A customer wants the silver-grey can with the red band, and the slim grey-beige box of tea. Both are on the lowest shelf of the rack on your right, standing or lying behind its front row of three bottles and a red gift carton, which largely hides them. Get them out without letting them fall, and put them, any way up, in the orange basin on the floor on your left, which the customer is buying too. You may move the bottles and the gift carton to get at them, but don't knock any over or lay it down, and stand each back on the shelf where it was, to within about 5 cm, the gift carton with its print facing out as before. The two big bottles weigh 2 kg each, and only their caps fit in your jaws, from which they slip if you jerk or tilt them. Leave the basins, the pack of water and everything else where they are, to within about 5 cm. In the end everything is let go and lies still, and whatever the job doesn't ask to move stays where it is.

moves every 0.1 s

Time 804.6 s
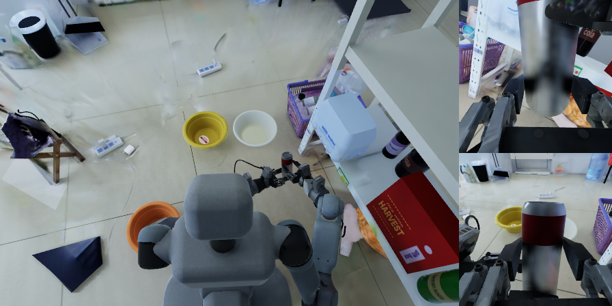C560 R564790404458535584590501544052e576792257 L572806398591505542540461417052e425803322

L500500500499500500460
L500500500499500500460
L499500500500499500460
hold
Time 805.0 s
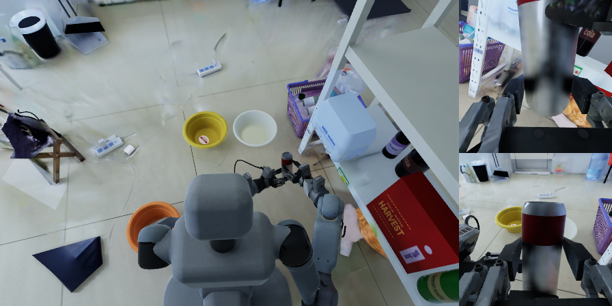C560 R564790404458535584590501544052e576792257 L572806398591505542540461417052e425803322

hold
hold
hold
R500500500500500500531
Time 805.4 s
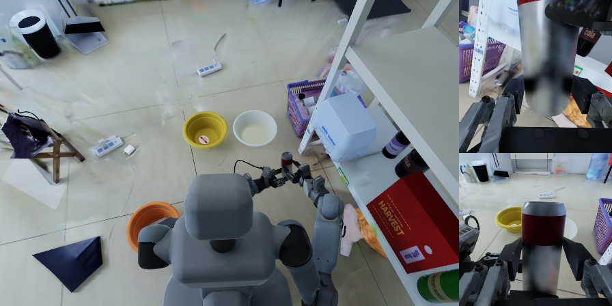C560 R564790404458535584590501545054e576792257 L572806398591505542541461417052e425803321

R500500500500500500531
R501501500500500500526
R501501500500500500509
hold
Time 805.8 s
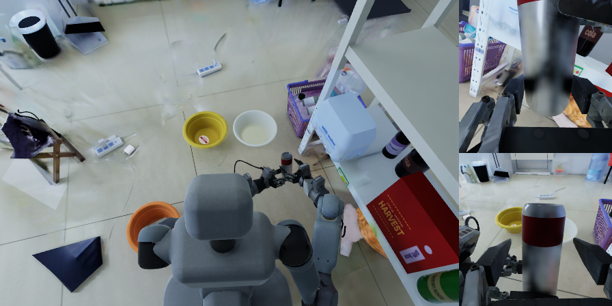C560 R563790404458535584589501545081e576792257 L572806398590505542541461418052e425803321

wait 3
R503497495
R506492490501501500500
R511490488501503500500
R513489489501504500500e505487482 Le495495511
